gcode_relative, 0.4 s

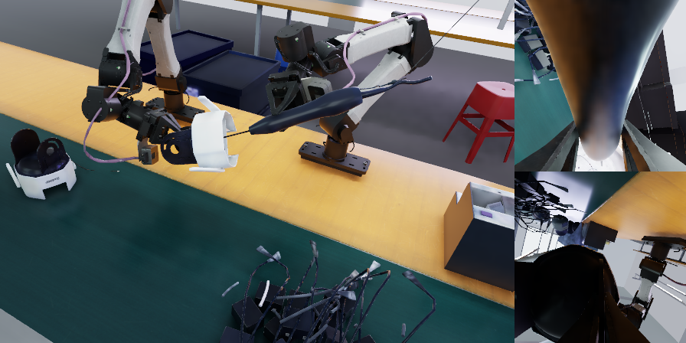R 313 -9 156, -17 94 -30, -91 -27 -32, 3. L 280 202 256, 95 15 -26, 29 -31 90, 35. Camera 881 421 580, -75 -32 -58, -44 90 7

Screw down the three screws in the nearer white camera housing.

T1 G91 G1 X0.0 Y0.0 Z0.0 A0.0 B0.0 C0.0 S0.0
T2 G91 G1 X0.7 Y-1.6 Z1.1 A0.0 B0.0 C0.0 S0.0
